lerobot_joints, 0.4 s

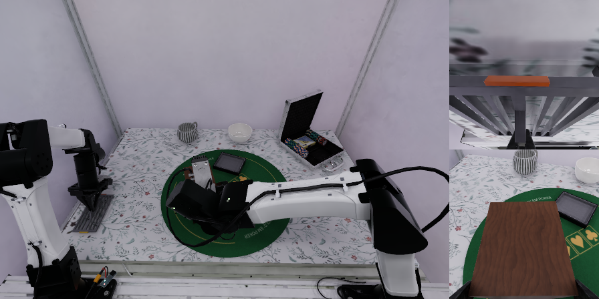R joints 79 118 95 -28 50 44, 222 74 169, 83 25 -50, 29 -96 0, 86. L joints 12 117 77 -76 -5 11, 249 471 27, -45 0 -90, -1 -100 1, 5. Camera -167 -1 655, 76 2 -65, 2 -100 0
{"right_j1.pos": 79.2, "right_j2.pos": 117.9, "right_j3.pos": 95.0, "right_j4.pos": -28.4, "right_j5.pos": 49.9, "right_j6.pos": 44.3, "right_grip.pos": 91, "left_j1.pos": 11.9, "left_j2.pos": 116.9, "left_j3.pos": 77.0, "left_j4.pos": -76.5, "left_j5.pos": -5.5, "left_j6.pos": 11.4, "left_grip.pos": 6}

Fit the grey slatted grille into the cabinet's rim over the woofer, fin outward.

{"right_j1.pos": 79.1, "right_j2.pos": 117.9, "right_j3.pos": 95.0, "right_j4.pos": -28.5, "right_j5.pos": 49.8, "right_j6.pos": 44.3, "right_grip.pos": 76, "left_j1.pos": 11.5, "left_j2.pos": 113.7, "left_j3.pos": 79.9, "left_j4.pos": -82.0, "left_j5.pos": -5.0, "left_j6.pos": 11.5, "left_grip.pos": 0}
